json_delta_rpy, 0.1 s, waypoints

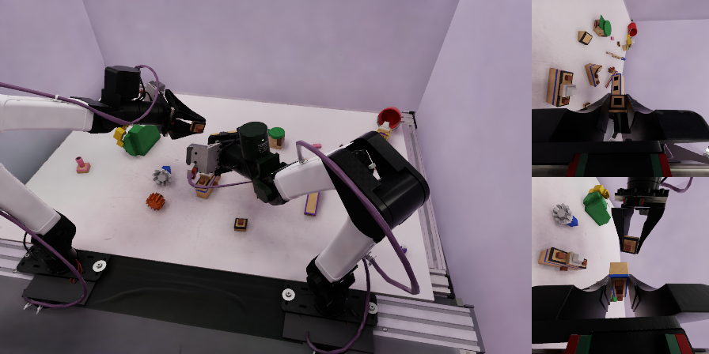R 288 -10 185, 57 80 -17, 38 -8 92, 31. L 330 58 203, 59 -72 -37, 16 -35 93, 31. Camera -346 -219 727, 70 11 -71, 15 -99 0

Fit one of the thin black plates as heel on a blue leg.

{"right": {"position": {"x": -1.5, "y": 4.2, "z": 23.8}, "rotation": {"roll": 3.9, "pitch": -2.7, "yaw": 0.0}, "grip": 0.21}, "left": {"position": {"x": 0.0, "y": 0.1, "z": 0.4}, "rotation": {"roll": 0.1, "pitch": 0.1, "yaw": 0.3}, "grip": 0.21}}
